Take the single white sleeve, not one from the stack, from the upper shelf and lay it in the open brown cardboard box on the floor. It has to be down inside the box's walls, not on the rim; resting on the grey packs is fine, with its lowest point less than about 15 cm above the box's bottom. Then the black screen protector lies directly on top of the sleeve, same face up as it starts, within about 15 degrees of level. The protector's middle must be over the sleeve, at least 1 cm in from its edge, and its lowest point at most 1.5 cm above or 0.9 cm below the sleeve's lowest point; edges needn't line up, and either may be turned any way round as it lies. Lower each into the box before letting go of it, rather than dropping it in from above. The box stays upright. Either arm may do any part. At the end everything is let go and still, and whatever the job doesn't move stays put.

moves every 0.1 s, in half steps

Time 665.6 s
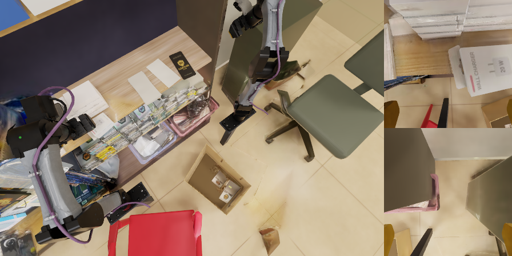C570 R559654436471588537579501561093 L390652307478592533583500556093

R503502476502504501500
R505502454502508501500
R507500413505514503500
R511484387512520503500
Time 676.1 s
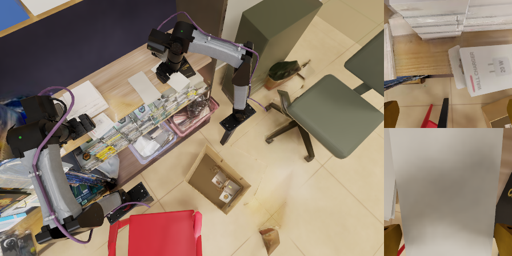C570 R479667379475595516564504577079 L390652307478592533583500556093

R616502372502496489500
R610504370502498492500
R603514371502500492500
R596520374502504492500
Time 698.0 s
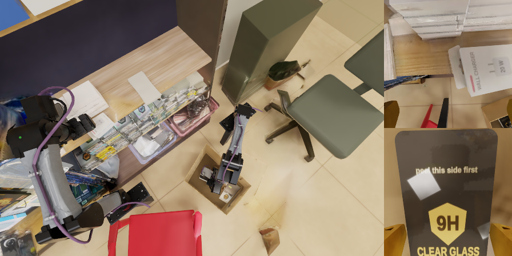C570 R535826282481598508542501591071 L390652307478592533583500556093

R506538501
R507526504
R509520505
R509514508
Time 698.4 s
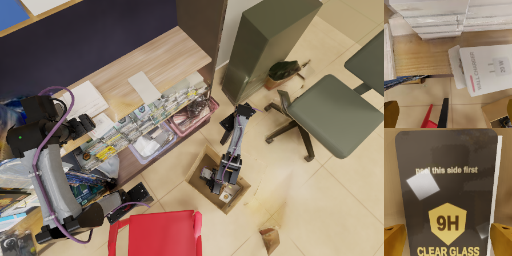C570 R535831282481598507542502591071 L390652307478592533583500556093

R508512510
R510508511506502501500
R510504511504502500500
R510502511506502501500
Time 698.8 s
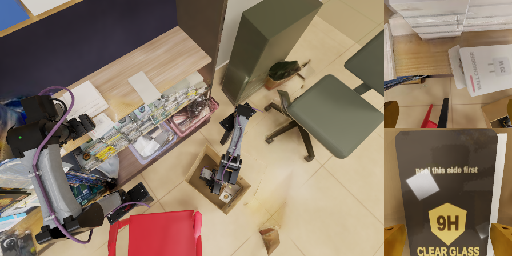C570 R535832281481598507542502591071 L390652307478592533583500556093

R510500511506504501500
R510500511506504501500
R509500512506502501500
R509500512506502501500
R509500512507502500500
R509500512507502500500
R509500512506502501500
R510502513507502500500
R509502515507502500500
R509500515507502500500
R509500515507502500500
R509502515507502500500
R509500515507502500500
R509502515507502500500
R509500515507502500500
R509502515507502500500
R509502515507502500500
R509500515507502500500
R509500515507502500500
R509502515507502500500
R509502515507502500500
R509500515507502500500
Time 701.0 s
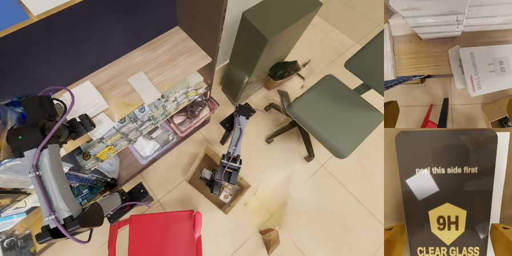C570 R535832281480598507542502591071 L390652307478592533583500556093

R509500515507502500514
R509500515507502500512
R509498515507502500518
R509498515507502500510
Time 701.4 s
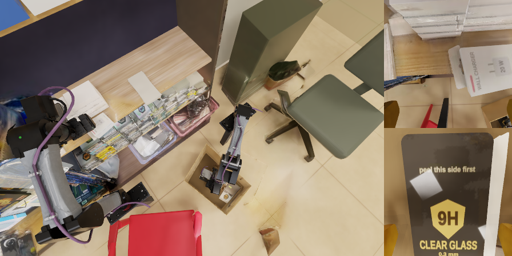C570 R535832281480598507542502591089 L390652307478592533583500556093

R509490515507502500506
R509482515507502500500
R509458515507502500500
R507434507
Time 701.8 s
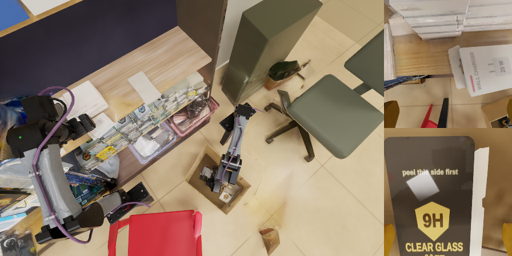C570 R536832284481598509542500591092 L390652307478592533583500556093

R501392484
R494364464495502504500
R490336452492502505500
R492324460492502505500
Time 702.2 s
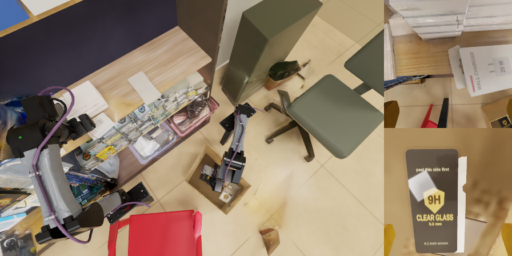C570 R536813284481598510542499591092 L390652307478592533583500556093

R497334477
R501350494
R504378505507502500500
R508398514510502499500
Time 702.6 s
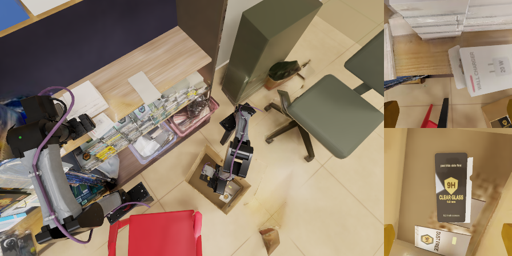C570 R535792280480598506542503591092 L390652307478592533583500556093

R509420515510502499500
R508436517510502499500
R509454515507502500500
R508466514507502500500
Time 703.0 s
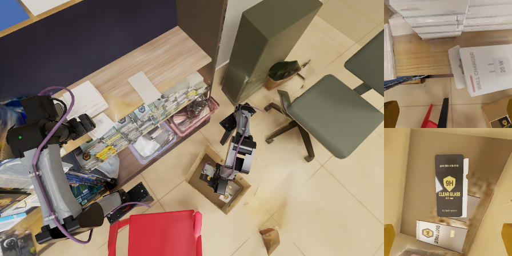C570 R535786281481598507542501591092 L390652307478592533583500556093

R507472511506502501500
R505472508
R504472505
R504472505
R504474505
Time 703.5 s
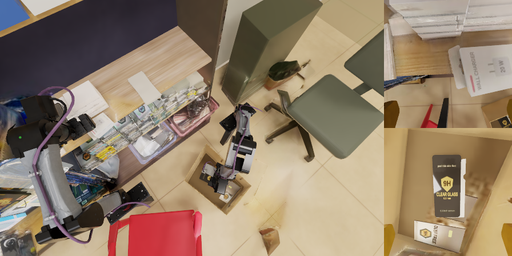C570 R536786282481598509542500591092 L390652307478592533583500556093

R505472503
R503476502
R501482503
R500482504
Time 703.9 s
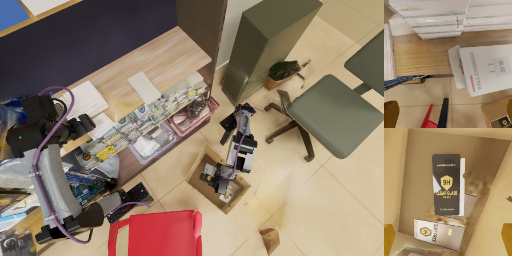C570 R536785282481598509542500591092 L390652307478592533583500556093

R500484504
R500484504
R500484504
R500484504
R500482504
R500484504
R499484502
R499488502
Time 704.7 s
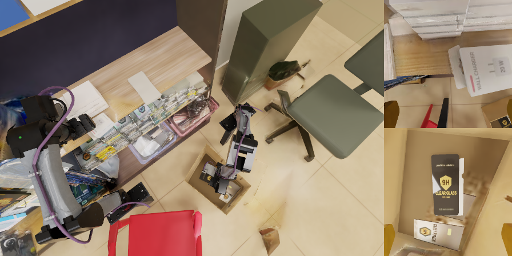C570 R536784282481598509543500590092 L390652307478592533583500556093

R499488502
R499488502
R499488502
R499488502
R499488502
R499488502
R498490499
R497494501
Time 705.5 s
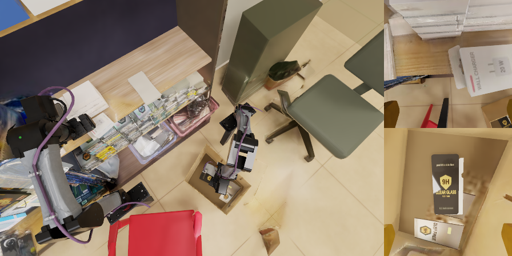C570 R537783282481598509543500590092 L390652307478592533583500556093

R496498502
R496498502
R496498502
R496498502
R497498501
R496500502
R496500500
R496500500
R496500500
R496500500
R496500500
hold
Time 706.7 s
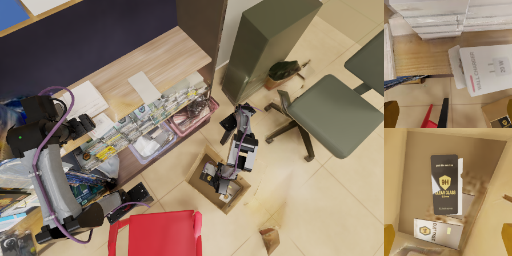C570 R537782282481598510543499590092 L390652307478592533583500556093

hold
hold
hold
hold
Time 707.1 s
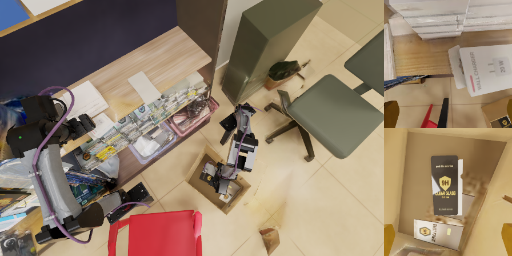C570 R536782282481598510543499590092 L390652307478592533583500556093

done
